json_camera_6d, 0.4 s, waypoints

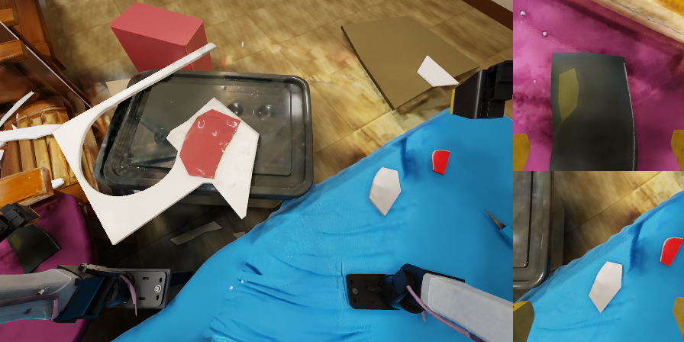R 356 -100 317, 1 -10 100, 100 2 -1, 94. L -601 161 516, -18 28 94, 59 -73 33, 94. Camera 574, 0 -40 -91
{"right": {"position": [0.356, -0.100, 0.317], "rotation": [0.019, -0.995, -0.099, 1.000, 0.019, -0.006], "gripper": 0.094}, "left": {"position": [-0.601, 0.161, 0.516], "rotation": [-0.784, -0.620, 0.034, 0.595, -0.734, 0.327], "gripper": 0.094}}

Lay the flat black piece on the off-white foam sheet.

{"right": {"position": [0.356, -0.100, 0.317], "rotation": [0.019, -0.995, -0.099, 1.000, 0.019, -0.006], "gripper": 0.094}, "left": {"position": [-0.606, 0.163, 0.524], "rotation": [-0.781, -0.625, 0.016, 0.595, -0.736, 0.323], "gripper": 0.094}}
